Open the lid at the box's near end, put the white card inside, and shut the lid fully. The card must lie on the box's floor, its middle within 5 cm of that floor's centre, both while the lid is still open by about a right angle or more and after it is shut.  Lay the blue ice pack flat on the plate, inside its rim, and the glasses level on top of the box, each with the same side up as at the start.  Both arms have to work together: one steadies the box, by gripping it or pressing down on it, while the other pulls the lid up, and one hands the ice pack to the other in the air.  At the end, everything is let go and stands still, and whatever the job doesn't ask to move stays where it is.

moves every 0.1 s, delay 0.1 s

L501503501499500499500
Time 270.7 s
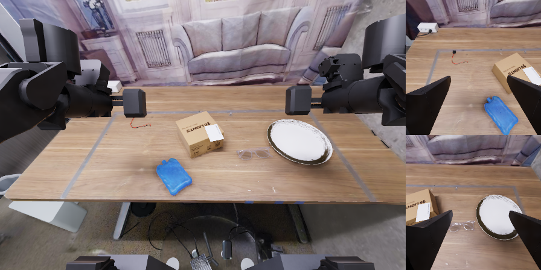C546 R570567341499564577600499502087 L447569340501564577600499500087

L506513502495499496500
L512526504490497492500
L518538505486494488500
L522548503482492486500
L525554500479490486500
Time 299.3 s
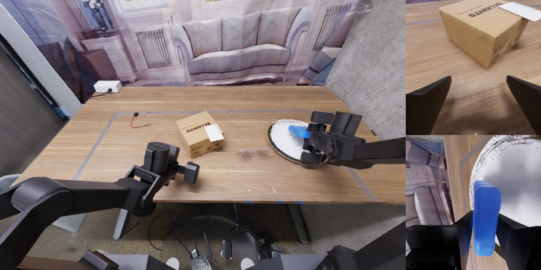C546 R603620364513552584491585449022 L480628337526558577595499469086

R500506500
hold
R500500500500500501504
hold
hold
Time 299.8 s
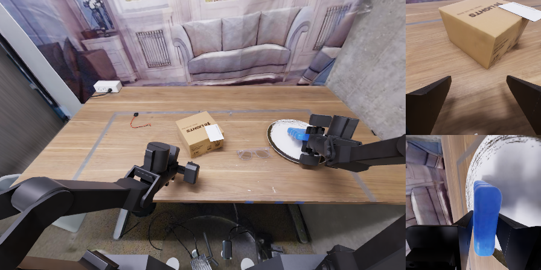C546 R603622364513552584491585449022 L480628337526558577595499469086

hold
hold
R499500500500500500514
R500500500500500500512
R500501499500500500507
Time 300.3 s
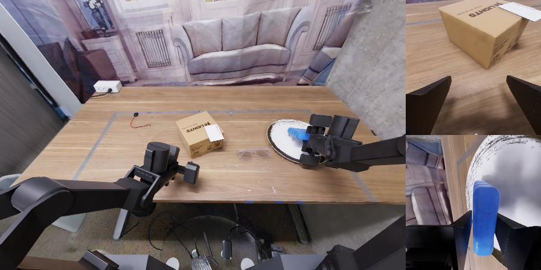C546 R603622364513552584491585449032 L480628337526558577595499469086

hold
hold
hold
hold
hold
R501500500500500500518
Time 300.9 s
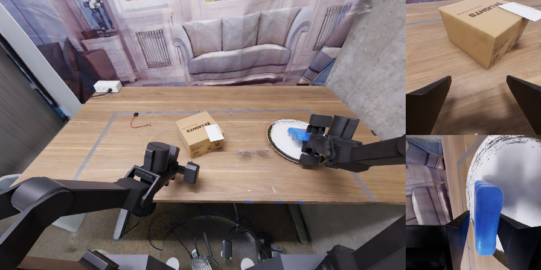C546 R603622364513552584491586449034 L480628337526558577595499469086

R500500500500500500518
R499501500500500500507
hold
hold
hold
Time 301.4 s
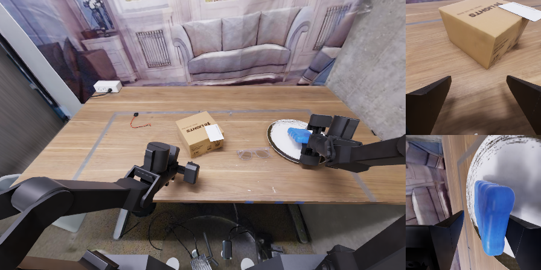C546 R603622364513552585491586449051 L480628337526558577595499469086

hold
R500501499499500500518
R500499501500500500518
R500499500500500500507
hold
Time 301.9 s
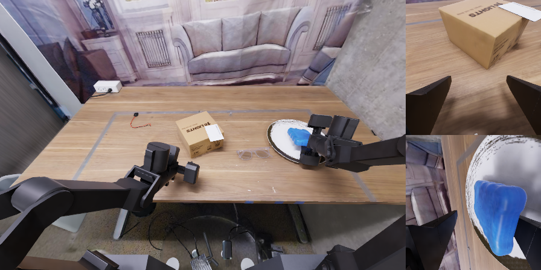C546 R603622364513552584491585449071 L480628337526558577595499469086

hold
hold
hold
R499502500499500500517
R500501500499500500517
R500506498494500501506
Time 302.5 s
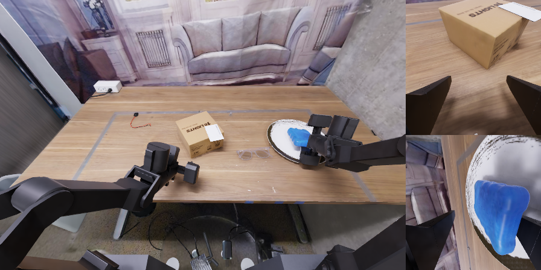C546 R603622364513552584491585448084 L480628337526558577595499469086

R500511497488500502500
R499512493487500502500
R499510491490500502500
R498506488495500501500
R498502487
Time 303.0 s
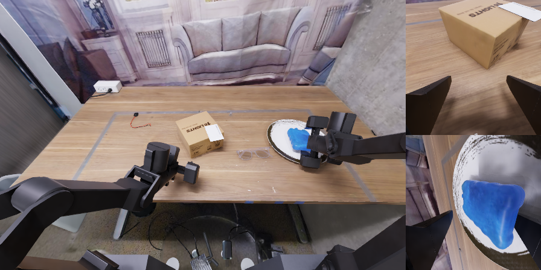C546 R603627361511565575489576436086 L480628337526558577595499469086

R498501490
R498495489
R498489486
R497478483499500500486
R497470483499500500486
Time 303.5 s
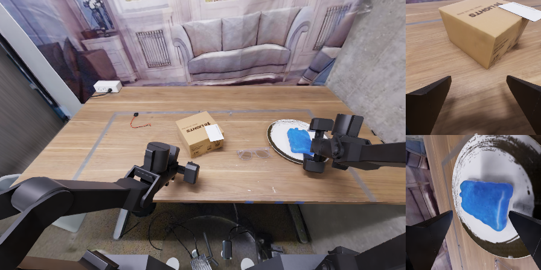C546 R602623355512565575489576436080 L480628337526558577595499469086

R498481490
R499493497
hold
hold
hold
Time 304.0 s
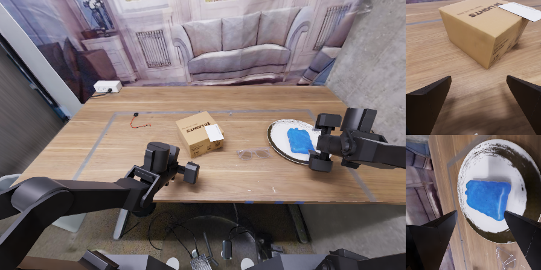C546 R601616352512566574489575435072 L480628337526558577595499469086

R499502499
hold
R497501501500498499500
R491498505499495496500
R480499508498490492500
R468498512497484488500
R460498514496480484500
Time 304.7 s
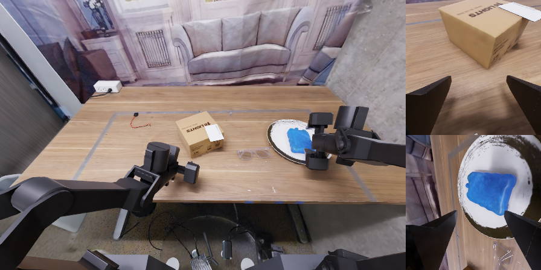C546 R595616354509566574501575433072 L480628337526558577595499469086

R452496515496476481500
R445496513497472478500
R438495511498470476500
R434494507498469475500
R431493503499468475500
